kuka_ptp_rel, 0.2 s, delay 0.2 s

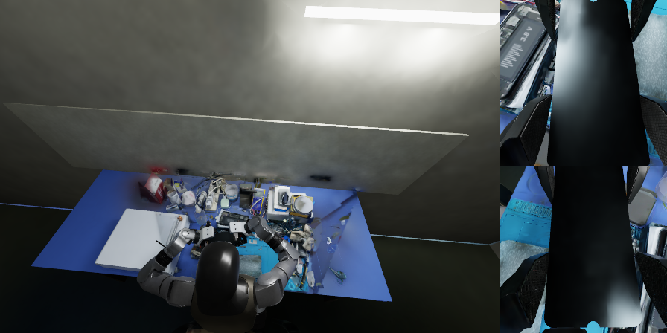R joints -51 -40 35 -14 18 43 69, 238 6 103, -14 73 -67, 98 17 -1, 72. L joints -27 63 -15 -34 -32 49 -56, 226 73 101, 13 -72 -68, -98 -18 1, 72. Camera -77 -67 1024, 64 -1 -77, 0 -100 2

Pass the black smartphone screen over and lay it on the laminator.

R: PTP_REL {A1 0.00, A2 0.06, A3 0.00, A4 0.00, A5 -0.01, A6 0.02, A7 -0.04}
R: GRIP(82.2)
L: PTP_REL {A1 -0.03, A2 -0.09, A3 -0.03, A4 -0.02, A5 -0.02, A6 -0.02, A7 0.15}
L: GRIP(60.3)
